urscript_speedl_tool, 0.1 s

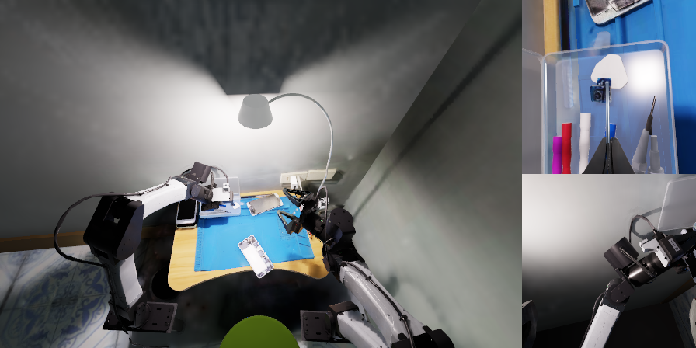R 91 588 353, -75 6 66, -11 97 -21, 98. L -141 788 469, 48 85 23, 6 23 -97, 2. Camera 844, 2 78 62, 100 -3 0

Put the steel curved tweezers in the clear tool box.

speedl(in_tool([0.000, 0.000, 0.000, 0.00, 0.00, 0.00]), a=5) # right
rq_move(0) # right
speedl(in_tool([-0.001, 0.001, 0.005, 0.00, 0.00, 0.00]), a=5) # left
rq_move(255) # left
